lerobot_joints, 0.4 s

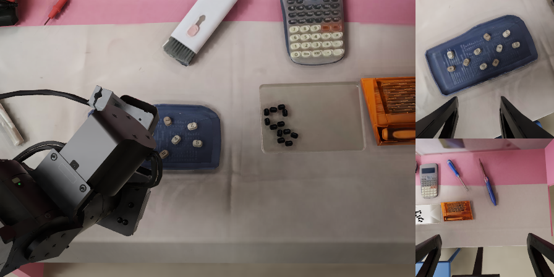R joints -14 77 98 -83 -7 -11, 278 -359 303, 48 1 -87, -1 -100 -2, 98. L joints -46 78 39 -25 -11 -21, 229 119 48, 44 -17 -88, -38 -93 -1, 49. Camera -6 -1 835, 34 3 -94, 1 -100 -3
{"right_j1.pos": -13.9, "right_j2.pos": 77.3, "right_j3.pos": 98.4, "right_j4.pos": -83.0, "right_j5.pos": -7.0, "right_j6.pos": -11.2, "right_grip.pos": 100, "left_j1.pos": -46.0, "left_j2.pos": 78.0, "left_j3.pos": 38.9, "left_j4.pos": -25.3, "left_j5.pos": -11.5, "left_j6.pos": -21.3, "left_grip.pos": 50}

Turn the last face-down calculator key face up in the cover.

{"right_j1.pos": -13.9, "right_j2.pos": 77.3, "right_j3.pos": 98.4, "right_j4.pos": -83.0, "right_j5.pos": -7.0, "right_j6.pos": -11.2, "right_grip.pos": 100, "left_j1.pos": -46.0, "left_j2.pos": 76.6, "left_j3.pos": 39.0, "left_j4.pos": -25.3, "left_j5.pos": -11.9, "left_j6.pos": -21.3, "left_grip.pos": 50}
